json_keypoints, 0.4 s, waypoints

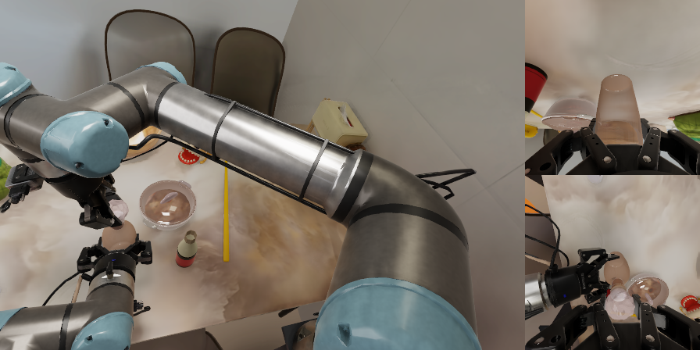R 337 55 217, 0 -36 -93, 100 0 0, 47. L 337 54 87, 82 0 -57, 0 100 0, 72. Camera -3 1 773, 57 -40 -72, -25 -92 31
{"right": {"points": [337.6, 98.3, 328.5, 303.6, 55.0, 216.6, 371.1, 54.8, 216.6]}, "left": {"points": [238.1, 54.1, 155.2, 336.6, 100.3, 86.6, 336.7, 7.9, 86.8]}}

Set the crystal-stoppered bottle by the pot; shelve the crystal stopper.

{"right": {"points": [331.0, 97.5, 326.5, 324.2, 52.5, 214.6, 351.3, 56.8, 214.6]}, "left": {"points": [238.1, 54.0, 155.2, 336.5, 80.2, 86.6, 336.7, 28.0, 86.8]}}
